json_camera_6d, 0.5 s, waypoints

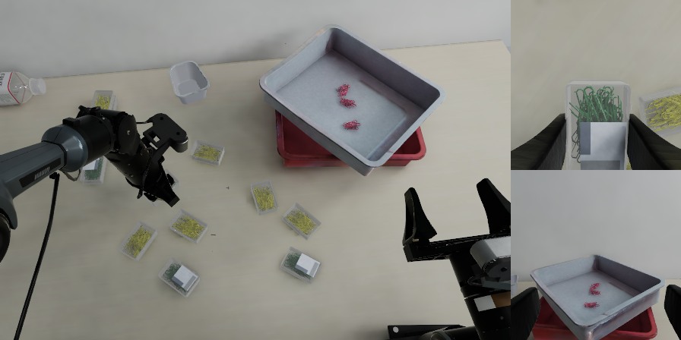R 264 34 513, -14 -88 46, 99 -12 8, 100. L -187 32 732, 11 40 91, 71 61 -35, 42. Camera 721, 1 -49 -87
{"right": {"position": [0.264, 0.034, 0.513], "rotation": [0.016, -0.463, -0.886, 0.990, -0.115, 0.078], "gripper": 0.100}, "left": {"position": [-0.187, 0.032, 0.732], "rotation": [0.698, -0.681, 0.222, 0.708, 0.611, -0.354], "gripper": 0.042}}

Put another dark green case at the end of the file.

{"right": {"position": [0.264, 0.034, 0.513], "rotation": [0.015, -0.462, -0.887, 0.990, -0.115, 0.077], "gripper": 0.100}, "left": {"position": [-0.288, 0.038, 0.729], "rotation": [0.118, -0.929, 0.350, 0.993, 0.106, -0.055], "gripper": 0.000}}
